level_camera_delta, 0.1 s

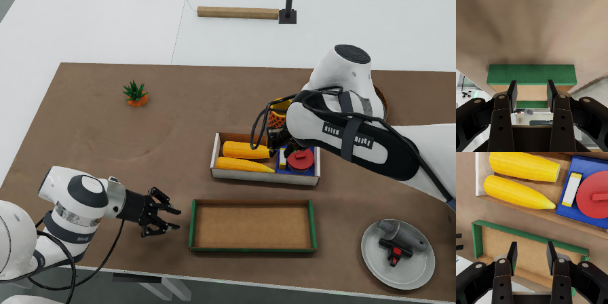R 88 770 465, -34 94 -4, 93 34 9, 40. L -202 891 333, 72 69 -2, 3 0 100, 40. Camera 949, -5 85 52, 100 6 0

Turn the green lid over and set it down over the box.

R525503473492528508499 L500500500500500500499
